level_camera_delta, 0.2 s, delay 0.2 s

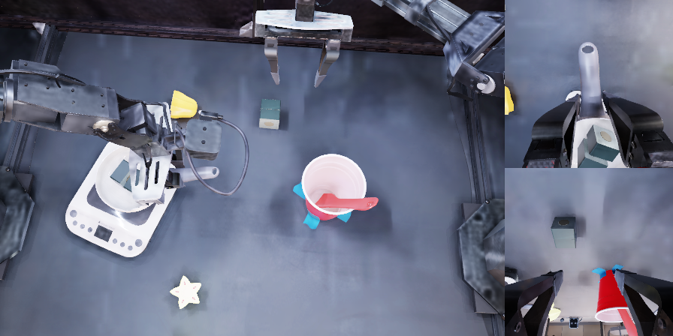R 87 641 429, -2 91 -42, 100 -1 -7, 60. L -109 681 266, 30 96 0, 1 0 -100, 27. Camera 761, 2 92 38, 100 -2 0

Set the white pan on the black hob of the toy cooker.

R500500500500500500501 L493516499499501505473
